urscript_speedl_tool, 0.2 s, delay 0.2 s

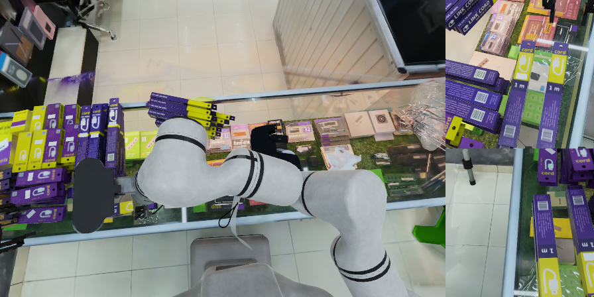R -201 512 44, -46 88 -8, -18 -1 98, 45. L -411 469 -4, 33 90 28, 38 14 -92, 50. Camera 660, 0 95 32, 100 0 0

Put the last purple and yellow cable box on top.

speedl(in_tool([0.000, 0.000, 0.000, 0.00, 0.00, 0.00]), a=5) # right
rq_move(66) # right
speedl(in_tool([0.000, 0.000, 0.000, 0.00, 0.00, 0.00]), a=5) # left
rq_move(49) # left
